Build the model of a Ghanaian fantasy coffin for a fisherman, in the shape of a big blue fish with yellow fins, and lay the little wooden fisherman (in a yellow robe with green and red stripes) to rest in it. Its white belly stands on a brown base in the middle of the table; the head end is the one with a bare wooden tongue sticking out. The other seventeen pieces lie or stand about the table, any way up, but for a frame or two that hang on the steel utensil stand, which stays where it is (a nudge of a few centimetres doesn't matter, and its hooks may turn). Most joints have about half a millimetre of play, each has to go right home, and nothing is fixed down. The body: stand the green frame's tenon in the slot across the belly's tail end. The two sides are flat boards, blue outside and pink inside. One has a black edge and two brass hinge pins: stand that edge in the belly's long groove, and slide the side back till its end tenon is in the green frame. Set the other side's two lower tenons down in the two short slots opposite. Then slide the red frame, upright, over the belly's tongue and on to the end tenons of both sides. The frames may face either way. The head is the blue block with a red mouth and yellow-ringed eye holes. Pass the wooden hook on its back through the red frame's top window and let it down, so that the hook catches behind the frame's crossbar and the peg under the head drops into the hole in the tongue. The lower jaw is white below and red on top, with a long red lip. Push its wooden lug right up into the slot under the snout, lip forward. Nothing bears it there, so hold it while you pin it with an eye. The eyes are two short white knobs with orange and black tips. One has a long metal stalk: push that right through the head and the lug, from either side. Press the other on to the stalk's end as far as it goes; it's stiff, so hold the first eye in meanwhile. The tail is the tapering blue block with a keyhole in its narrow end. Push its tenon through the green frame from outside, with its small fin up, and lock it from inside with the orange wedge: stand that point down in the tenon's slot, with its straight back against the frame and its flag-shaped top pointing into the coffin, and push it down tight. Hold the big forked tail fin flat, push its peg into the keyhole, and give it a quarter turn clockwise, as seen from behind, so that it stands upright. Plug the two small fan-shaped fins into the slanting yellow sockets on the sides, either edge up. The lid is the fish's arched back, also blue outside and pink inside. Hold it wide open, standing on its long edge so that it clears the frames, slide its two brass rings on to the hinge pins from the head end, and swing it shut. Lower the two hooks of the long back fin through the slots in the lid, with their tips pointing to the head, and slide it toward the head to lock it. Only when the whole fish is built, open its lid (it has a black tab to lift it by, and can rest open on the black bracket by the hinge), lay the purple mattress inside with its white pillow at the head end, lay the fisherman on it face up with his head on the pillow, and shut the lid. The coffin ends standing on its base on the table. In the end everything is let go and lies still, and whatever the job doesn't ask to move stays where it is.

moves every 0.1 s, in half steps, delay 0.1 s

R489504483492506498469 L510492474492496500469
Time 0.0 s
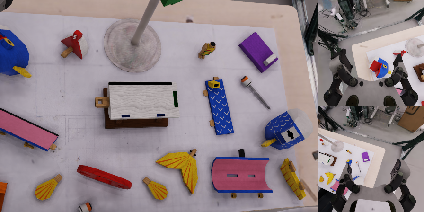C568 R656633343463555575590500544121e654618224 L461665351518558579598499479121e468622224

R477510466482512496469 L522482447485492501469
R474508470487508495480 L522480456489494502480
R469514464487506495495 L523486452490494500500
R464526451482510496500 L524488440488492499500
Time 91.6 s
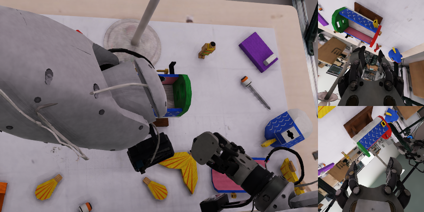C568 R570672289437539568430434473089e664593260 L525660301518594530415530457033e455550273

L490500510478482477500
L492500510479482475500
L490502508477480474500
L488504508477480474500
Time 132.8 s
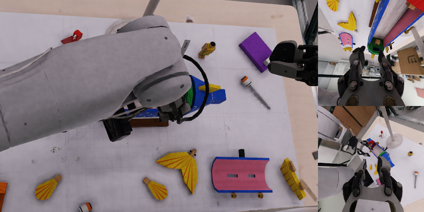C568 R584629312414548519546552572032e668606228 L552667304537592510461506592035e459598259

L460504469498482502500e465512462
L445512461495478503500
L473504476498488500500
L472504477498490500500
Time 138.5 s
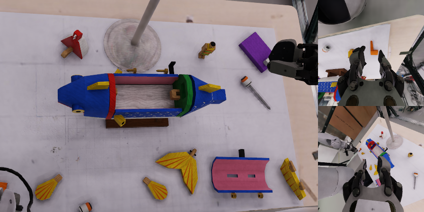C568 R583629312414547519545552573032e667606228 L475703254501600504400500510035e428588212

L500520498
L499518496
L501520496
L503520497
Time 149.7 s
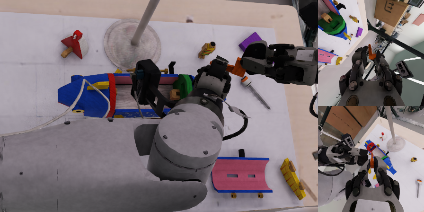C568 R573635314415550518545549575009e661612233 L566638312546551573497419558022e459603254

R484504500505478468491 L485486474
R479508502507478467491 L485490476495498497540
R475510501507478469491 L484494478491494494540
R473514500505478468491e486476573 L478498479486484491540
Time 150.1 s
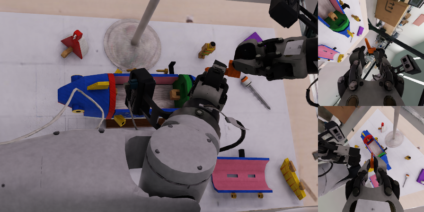C568 R570638313427568508543536583009e659610244 L563635307546552572496420560044e455602252

R473516502505478468491e485470577 L477500476480480487536
R477522501505478466491 L477508474477478485524
R473522500505478466491 L477512476477476483510
R467524499505478468491e461476567 L478520477477476483500
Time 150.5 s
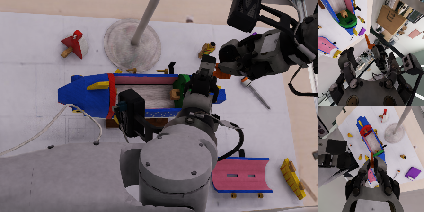C568 R566642313445583501536523590009e654607257 L559636302540558571479430569089e455605248

R467526499505478470491e463468568 L480526479477474485500
R477530503505478468491 L482530482477474485500e508528463
R475530501505478468491 L488532481479474483500e509528461
R472532498505478468491e456446568 L487540483479472483500
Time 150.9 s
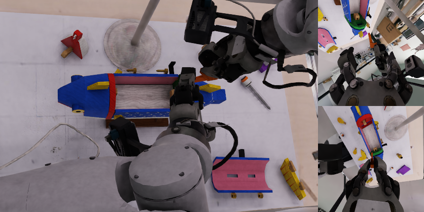C568 R561648312465594496526513596009e645602270 L555641298535564568459445573089e455609242

R479536502505478466491e452436569 L487544485479474483500
R485536505506478464491 L488546487479474483500
R483538502506478464491 L490548488479472483500
R484540500505478466491 L492550488482472482500
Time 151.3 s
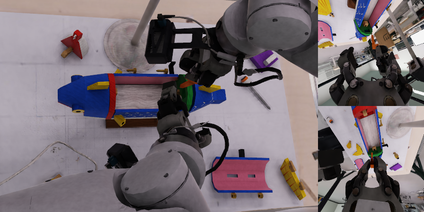C568 R557656312489599496513506599009e635592282 L552649295530570565439462569089e457613235

R489540502505478466491e423452540 L492552488482472482500
R495536503505480470491e428458531 L492556490482472482500
R497530505504482472491 L495554493483474482500
R499518504501490484491 L495536493490484490500
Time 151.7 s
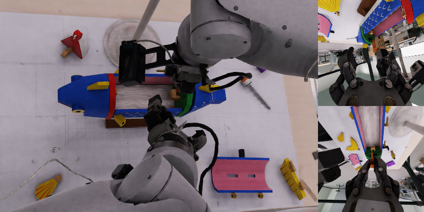C568 R555664312511599499499501600009e621585289 L551660294528574562422480559089e459617229

R498514502502492490491 L497530495492486492500
R503514503503494488491e469470512 L498530498490484490500
R502514500501494488491e464462513 L497532495490484490500e516514467
R503508507502494490491 L497524497493488492500e514512466
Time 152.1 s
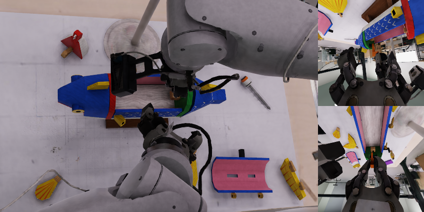C568 R555667312520598500494501600009e614582290 L551666293527575560415490551089e461619224

R505508505 L497520495493490492500
R506510501 L498518498495492495500
R508512502e492470508 L497518497495492495500
R508512502e490462510 L498516498495492495500
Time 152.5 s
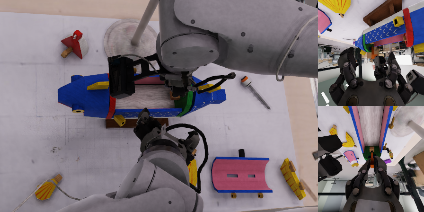C568 R555669312522598501492501600009e611579291 L551670292527576559411496546089e464621219

R512506511 L498516498495490495500
R507504506 L498512498495492495500e513508476
R504504501 L498508498e508506481
R502502500e495482503 L498504500
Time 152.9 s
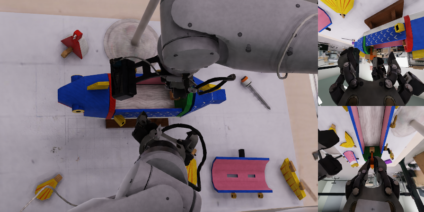C568 R557670312523597501491501600009e610575292 L551672292526577558409500541089e465622217

R502502502e495482503
R503498505
hold
hold
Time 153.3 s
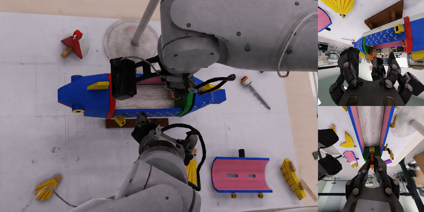C568 R557670312523597502492500600009e609573292 L551672292526577558409500541089e466622216

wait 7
R504508501
R508514502502500500491
R508518502
R504520499e485488501
R502520498e481484502
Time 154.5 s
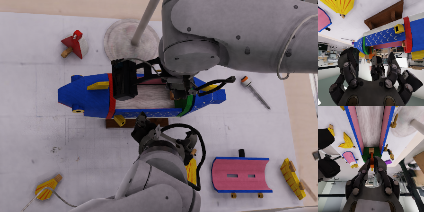C568 R557673313522598502492500600009e609574292 L550672292526577558409500541089e466622216

R503516503
R503518503
R502520502
R502522500
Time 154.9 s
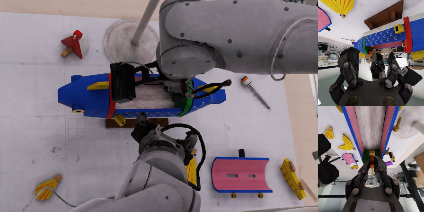C568 R557676313522597502492500600009e607573292 L550672292526577558409500541089e466622216

R502522500e486500499
R504514501e486494499
R503510503
R502512500
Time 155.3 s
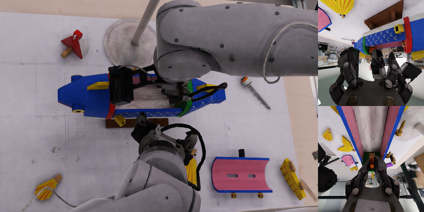C568 R557680313522598502492500600009e604573292 L550672292526577558409500541089e466622216

R502512500
R502514500
R502518500
R504518501
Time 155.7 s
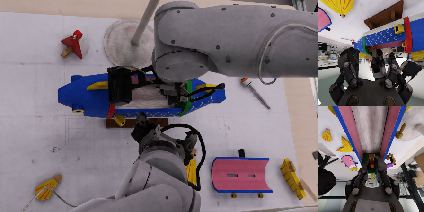C568 R557681313522597502492500600009e603574291 L550672292526577558409500541089e466622216

R506512499
R506508499
R506508499
R506508499
R506508499
R506508499
R508508500
R508508500
R506508499
R506508499
R508508500
R508508500
R508508500
R504500501
R502494500
R502488500
R502482500
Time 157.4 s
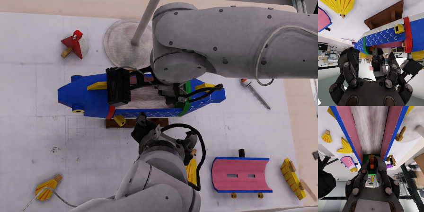C568 R556682313522597502492500600009e603575291 L550672292526577558409500541089e466622216

R503480503
R503478503
R502478502
R502478502
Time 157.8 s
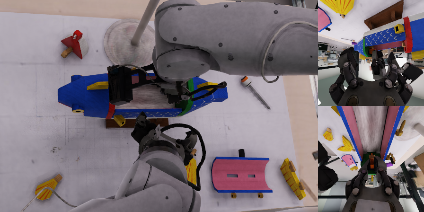C568 R557679313522597502492500600009e604573292 L550672292526577558409500541089e466622216

R501474504
R498472508e501470504
R494472509e497468503
R492472508
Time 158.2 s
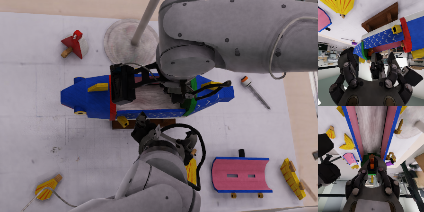C568 R557675312523597501492501600009e605569292 L550672292526577558409500541089e466622216

R495474505
R499476504
R499482506
R498488508e496486501
